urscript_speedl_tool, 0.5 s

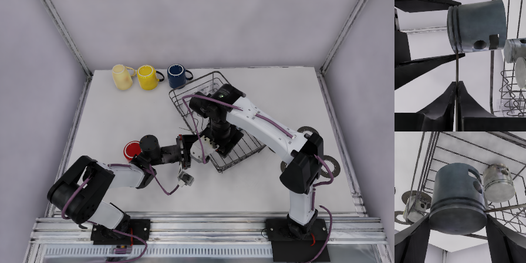R 72 758 415, 1 100 0, -78 1 63, 58. L -5 761 417, 98 2 17, -3 100 9, 1. Camera 954, -3 86 51, 100 3 0

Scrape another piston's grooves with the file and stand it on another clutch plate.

speedl(in_tool([-0.022, 0.003, 0.001, -0.01, 0.00, -0.22]), a=5) # right
rq_move(205) # right
speedl(in_tool([-0.015, 0.003, -0.010, 0.00, -0.04, 0.01]), a=5) # left
rq_move(255) # left
